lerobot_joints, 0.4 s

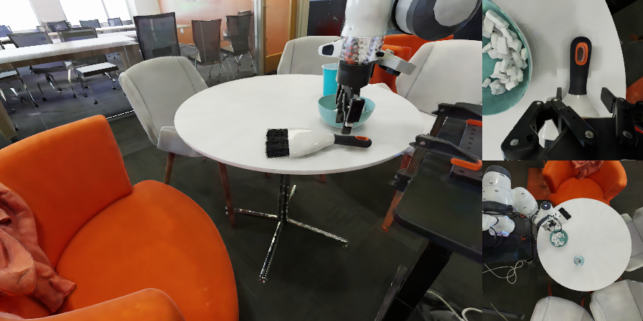R joints -15 25 7 -150 -48 175 1, 391 18 65, 1 -1 -100, -61 79 -1, 64. Camera 186 618 359, 59 -58 -56, -73 -68 -6
{"j1.pos": -14.6, "j2.pos": 25.1, "j3.pos": 6.9, "j4.pos": -150.4, "j5.pos": -47.7, "j6.pos": 174.6, "j7.pos": 0.7, "grip.pos": 72}

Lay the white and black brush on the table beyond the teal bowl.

{"j1.pos": -10.2, "j2.pos": 31.8, "j3.pos": 2.9, "j4.pos": -146.2, "j5.pos": -49.8, "j6.pos": 177.4, "j7.pos": 3.5, "grip.pos": 72}
